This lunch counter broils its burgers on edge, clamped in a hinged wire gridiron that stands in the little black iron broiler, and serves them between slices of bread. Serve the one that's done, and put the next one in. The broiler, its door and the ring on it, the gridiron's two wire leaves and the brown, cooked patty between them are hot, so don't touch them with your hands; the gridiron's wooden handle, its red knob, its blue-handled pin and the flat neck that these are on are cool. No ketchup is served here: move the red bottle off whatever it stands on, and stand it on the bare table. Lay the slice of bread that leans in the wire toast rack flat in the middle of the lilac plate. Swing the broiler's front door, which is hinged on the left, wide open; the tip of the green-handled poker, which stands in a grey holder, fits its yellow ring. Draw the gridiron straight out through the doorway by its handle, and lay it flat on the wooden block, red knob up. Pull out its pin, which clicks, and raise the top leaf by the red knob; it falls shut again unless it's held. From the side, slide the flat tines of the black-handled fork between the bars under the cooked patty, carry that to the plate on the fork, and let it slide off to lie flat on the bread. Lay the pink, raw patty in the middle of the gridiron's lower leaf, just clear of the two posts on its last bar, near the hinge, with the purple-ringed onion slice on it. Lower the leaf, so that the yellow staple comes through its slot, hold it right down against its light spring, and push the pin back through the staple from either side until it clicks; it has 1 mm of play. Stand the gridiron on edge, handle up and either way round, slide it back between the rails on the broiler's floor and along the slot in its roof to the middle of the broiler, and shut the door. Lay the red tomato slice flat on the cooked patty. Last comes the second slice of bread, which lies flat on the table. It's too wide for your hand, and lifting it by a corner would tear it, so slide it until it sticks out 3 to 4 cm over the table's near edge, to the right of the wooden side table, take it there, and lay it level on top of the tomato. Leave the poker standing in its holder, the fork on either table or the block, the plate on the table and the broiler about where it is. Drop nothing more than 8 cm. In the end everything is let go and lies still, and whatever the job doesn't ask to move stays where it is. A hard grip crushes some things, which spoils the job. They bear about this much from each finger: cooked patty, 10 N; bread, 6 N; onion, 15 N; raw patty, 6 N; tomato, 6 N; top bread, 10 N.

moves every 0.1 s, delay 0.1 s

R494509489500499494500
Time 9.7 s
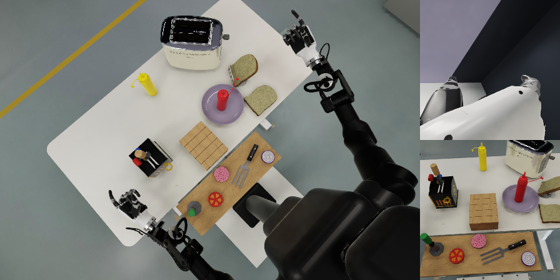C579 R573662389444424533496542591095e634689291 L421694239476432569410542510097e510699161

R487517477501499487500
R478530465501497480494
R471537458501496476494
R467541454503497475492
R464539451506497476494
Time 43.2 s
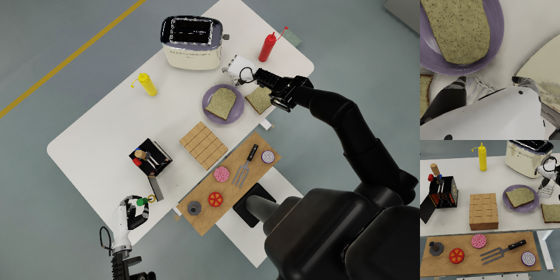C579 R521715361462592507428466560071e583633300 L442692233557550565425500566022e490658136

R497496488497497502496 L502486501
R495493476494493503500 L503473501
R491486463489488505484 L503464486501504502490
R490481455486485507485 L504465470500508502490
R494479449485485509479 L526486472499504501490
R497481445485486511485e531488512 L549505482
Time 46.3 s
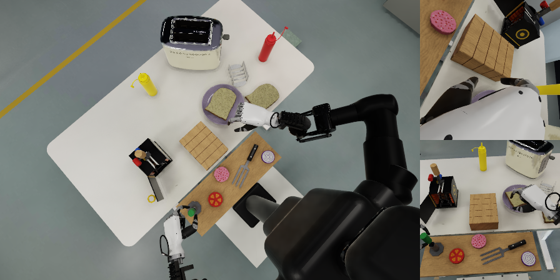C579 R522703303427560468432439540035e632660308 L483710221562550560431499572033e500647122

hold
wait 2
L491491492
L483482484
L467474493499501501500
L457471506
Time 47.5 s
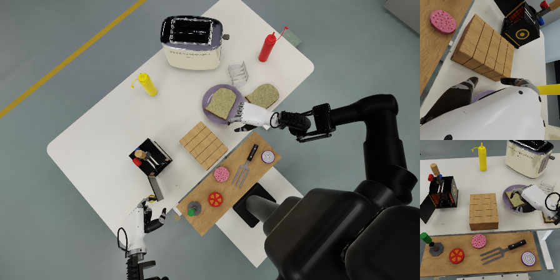C579 R522703303427560468432439540035e632660308 L454693232563550560430502571039e492655133

L463471558503496501505
L468473559503499500500
L471476558503502498500
L476481548503502498500
L482484538503502498500
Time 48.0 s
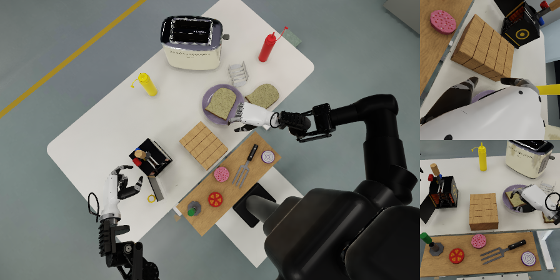C579 R522703303427560468432439540035e632660308 L436682260562547563428500570041e481662161

L490491519
L497495506
hold
hold
hold
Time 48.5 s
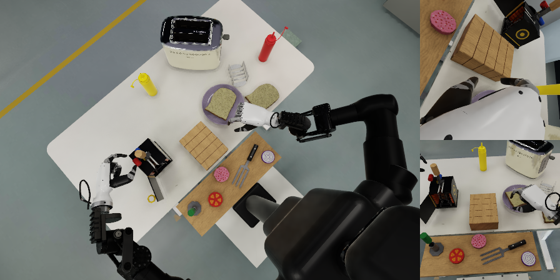C579 R522703303427560468432439540035e632660308 L432679267563545563429500571041e479659173

L506503506
L510506511
L512508512
L507504506
L506503504
L505503505500499500500
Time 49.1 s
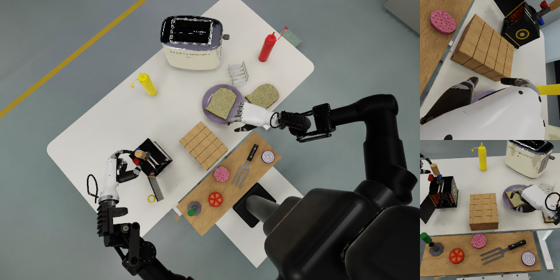C579 R522703303427560468432439540035e632660308 L436682270563545563430500571042e480661173

L505504506
L505503506
L505503505
L506503505
L505502504
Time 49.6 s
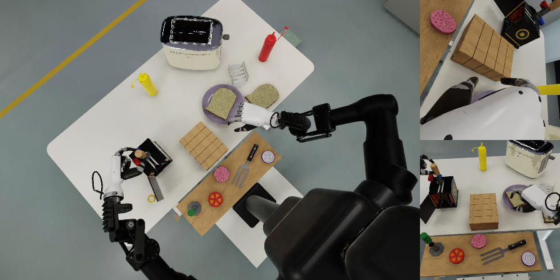C579 R522703303427560468432439540035e632660308 L438684273563546563429500570042e480663174

L503501503
hold
hold
hold
L500499500500499500460
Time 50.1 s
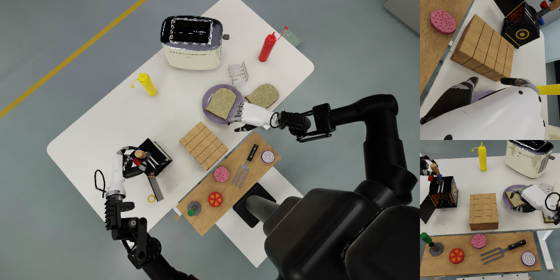C579 R522703303427560468432439540035e632660308 L439684274563546563429500570042e481664174

L500499500500499500460
L500500500501500500482
L499500500500500500481
L499500500500500500481
L506499494
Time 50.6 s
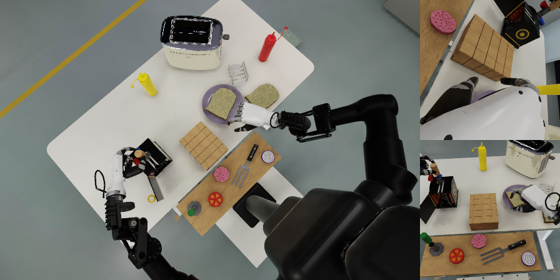C579 R522703303427560468432439540035e632660308 L439684274562545564429500570024e481664173

L512498488
L517499481
L521499478
L524500475
L524500475
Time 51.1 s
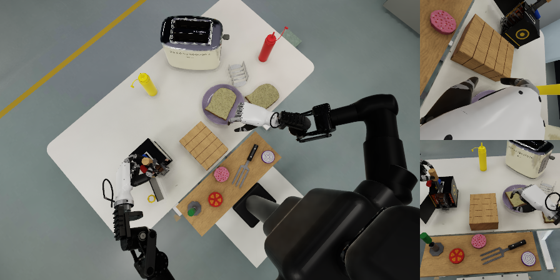C579 R522703303427560468432439540035e632660308 L447684266563545564429500570024e482666162

L515501485
L512501487
L513499486
L512499485
L509500489
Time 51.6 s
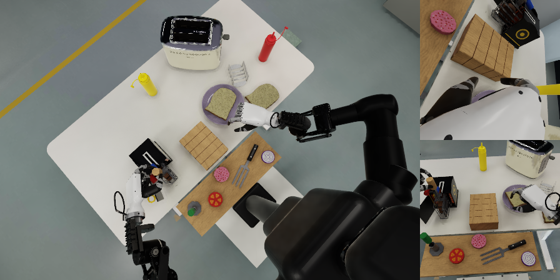C579 R522703303427560468432439540035e632660308 L456684258563545563429500570024e485667150

L507500492
L507499493
L506499493
L505499494
L504499495
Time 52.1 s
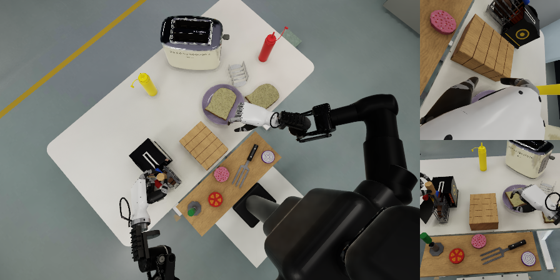C579 R522703303427560468432439540034e632660308 L460684254563545563429500570024e487666145

L504499495
L504499495
L502499497
hold
hold
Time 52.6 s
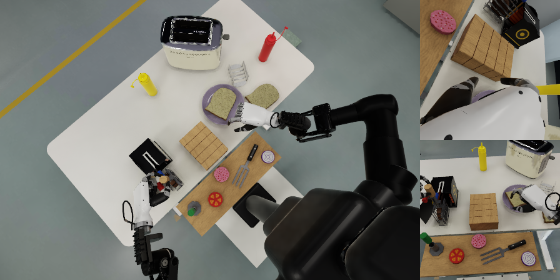C579 R522703303427560468432439540034e632660308 L462684252563545563429500570024e488665142

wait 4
L513499502498503505490
L526498503496506511490
L543497506494510517490
L553495508493513521490
L560491510493517523490
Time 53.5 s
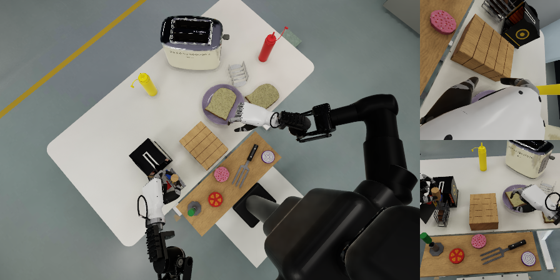C579 R522703303427560468432439540034e632660308 L473683254558561554437492577024e487663143

L562489510493519524490
L556491513496520525490
L549494515498520525490
L539504516498518525490
L533510516498518526490
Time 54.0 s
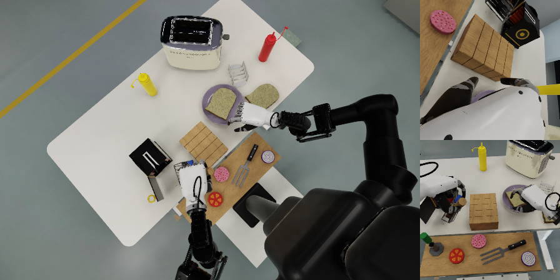C579 R522703303427560468432439540034e632660308 L500680260537588531471479594024e482662154

L530518515497517525490
L528522514497516526490
L527527512496516526490
L526530511496517526490
L524533511496517526490
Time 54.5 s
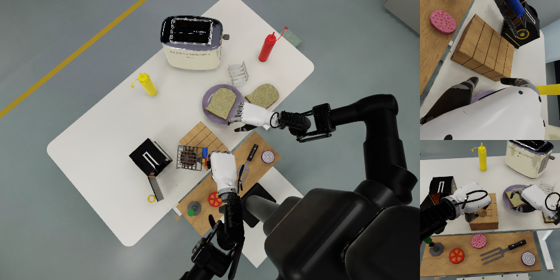C579 R522703303427560468432439540034e632660308 L512689267502598521507479598024e481664169

L523537509496517526490
L520535507497515523490
L517534506497514521490
L511530504498509514490e503490525
L506528502499505508490e503490520
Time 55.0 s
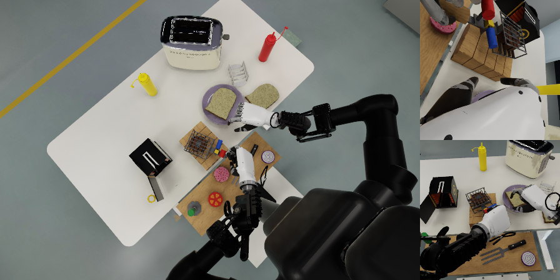C579 R522703303427560468432439540034e632660308 L523706271466592521540494591024e482663184

L501520502500502505490
L500515500
L499507501
L500504500e500496503
Le500495503
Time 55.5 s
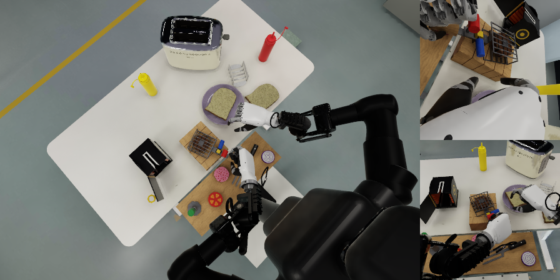C579 R522703303427560468432439540034e632660308 L524715272461589522544498590024e483662189

hold
R500503494501499500500 L500501500500501500516
R500507489502498499500 L500501500500501500516
R500509486502498499500 L502489498500500501517
R500508485502498499500e505517494 L506477496500500501510
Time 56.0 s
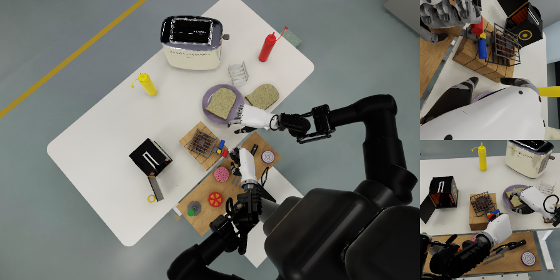C579 R522705301428562468431438537034e632661308 L525715272461589521545498589029e483660189

R500505490e508517493 L503469500497500492510
R500502496 L496470503492500483507
L486474509491500479506e490467482
L481480512490500477500e493473484
Re505509495 L478484512489499479500
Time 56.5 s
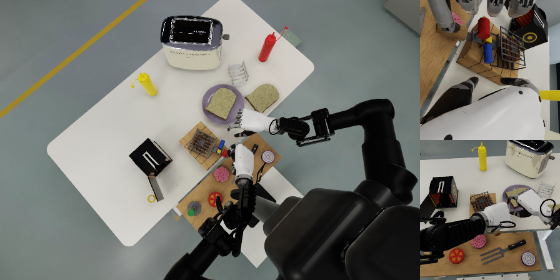C579 R522706298429563468430438535034e633665306 L525704271481598510545499589038e480650186

Re507511494 L480485512490499480500
R501501499 L484488509493499484500
L486490507495499488500
L493495504497500494500
L497497503
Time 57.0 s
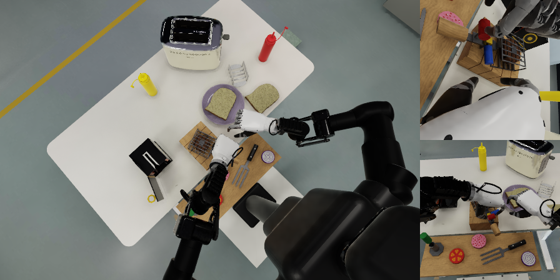C579 R522706298429562468430438535034e634667305 L517699275515599492545500590039e479645183

L502498501
hold
hold
hold
hold
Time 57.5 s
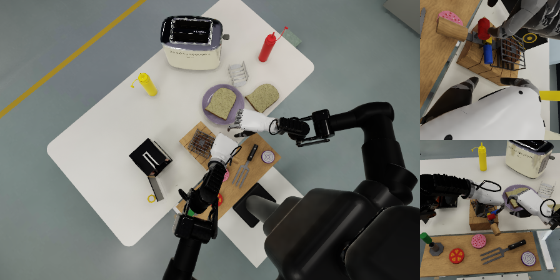C579 R522706298429563468430438535034e634668305 L516698276516598492545500590039e479645184

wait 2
R494505490 L496506503
R489508483 L493511505
R491507485 L494511503
R492506490 L497511500
R491508492500500499500e495516493 L499513499
R492508493e496517492 L499514498
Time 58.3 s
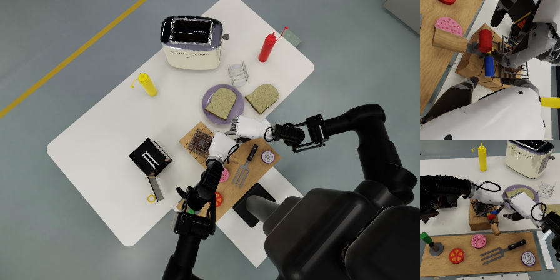C579 R517709292429563468430438535034e631672304 L515701278516599493545499589039e479646185

R495506496 L499509499
R496505498 L498505500
R495505499 L498503500
R495506499 L499503499
R495506499 L499503499
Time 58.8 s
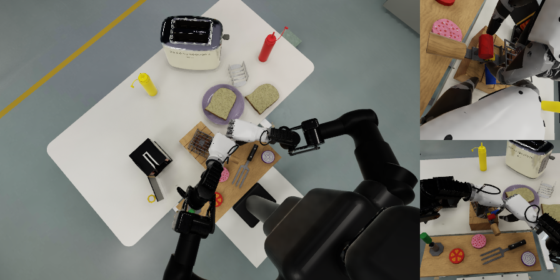C579 R514711289429563467429438535034e628677301 L515704278516598493545499589039e480648185

R495506499e498510494 L499503499
R496505499e499510494
R498503499
hold
hold
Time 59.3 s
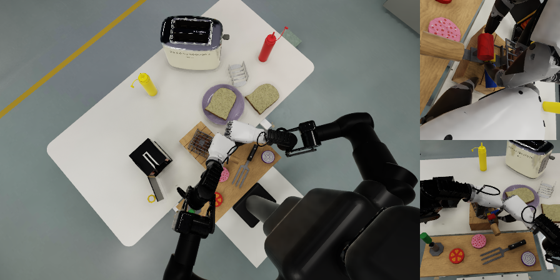C579 R513713289429563468430438535034e627680300 L515705277516598492545500589039e480648185

hold
R500501500500499500468 L500500500500499500460
R500501500500499500468 L500500500500499500460
R500500501500500500489 L500500500500500500478
R500500501500500500489 L500500500500500500478
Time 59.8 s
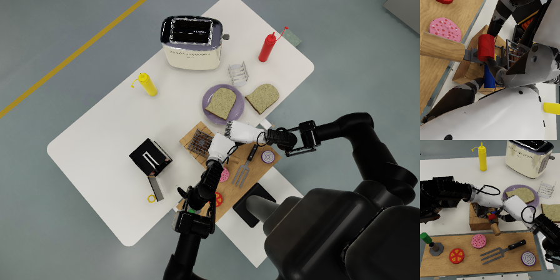C579 R513713288429563467429438534016e627680300 L515705277516598492544500590026e480648185

R500500501500500500489 L500500499500500500478
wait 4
R505500509
R509500518
R511500525
R512500525
R507500514e509500498
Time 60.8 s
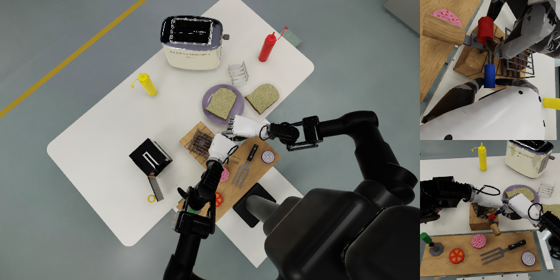C579 R516713295430563467429439534016e630678301 L515705277516598492544500590026e480648185

R503500505e504504497
hold
hold
hold
hold
R504501501498502497490 L499488501502500503490
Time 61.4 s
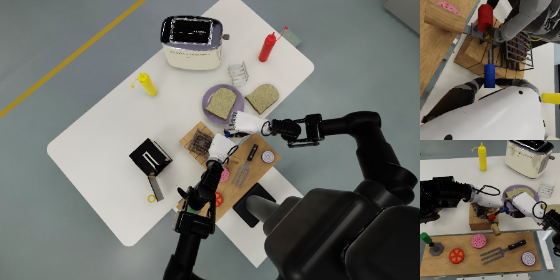C579 R517713298429563468429438535016e632677300 L515705277516598492544500590026e479648185

R509503504496503494490 L497475502503499506490
R514504509493504491490 L495467504505500508490
R516505511492505488490 L493466505505501509490
R512503512491504488490 L490468507505500508490
R509503511489503488490 L488469508505500508490
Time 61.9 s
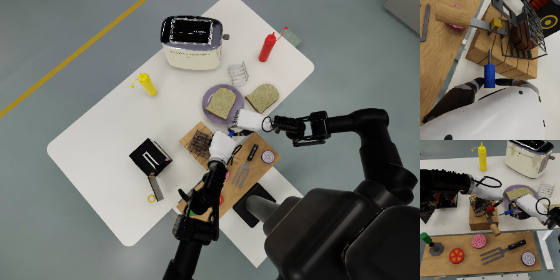C579 R523716300438569463423455546016e635674302 L512692278504600498544500590026e479641184

R509505506490503488490 L485471509504501509490
R509508502492503488490 L483472510504501509490
R505515500493504486490 L480474511505500508490
R501520501494504485490 L478476512505500508490
R496521500495503486490 L477479513505500508490
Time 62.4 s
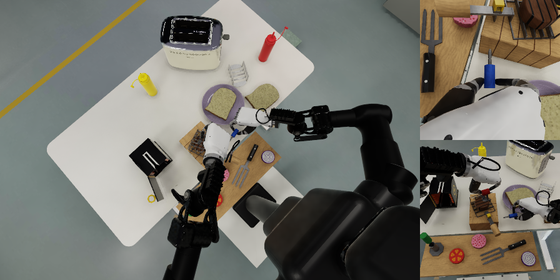C579 R527722302454576454419484556015e633670304 L503679283489599506544500590026e480634184

R494521501496503488490 L476483513504500508490
R495512500498501493490 L486491508502500504490
R497511500 L488494508502500504490
R499513501500501499490 L486495509502501505490
R500515500 L485495509502500505490
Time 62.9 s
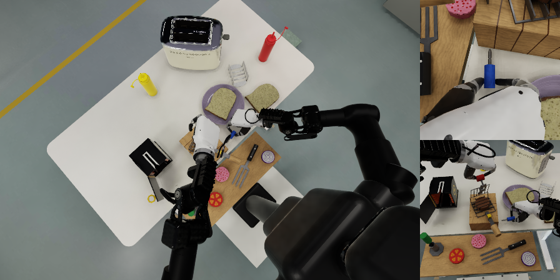C579 R525730302463580452419498559015e626672305 L493673288478597511544500590026e481632185

R500510500 L491498506502500503490
R500506500 L494499505501501502490
R500504500 L493500505501500502490
R501505500 L493500504501500502490
R501504500 L494500504501501502490
